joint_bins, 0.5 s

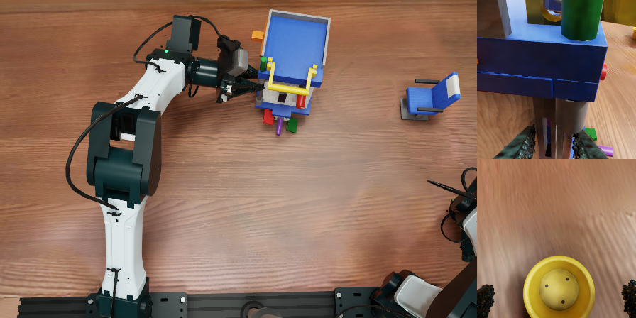R joints -39 78 29 -21 36 60, 124 -479 55, -17 -63 -76, -96 27 -1, 81. L joints -11 135 100 -26 74 61, 455 -11 134, -7 -97 -24, -100 7 -1, 22. Camera 18 46 899, 33 -1 -95, -3 -100 0

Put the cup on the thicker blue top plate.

119 138 122 149 124 118 232 128 128 128 128 128 128 55
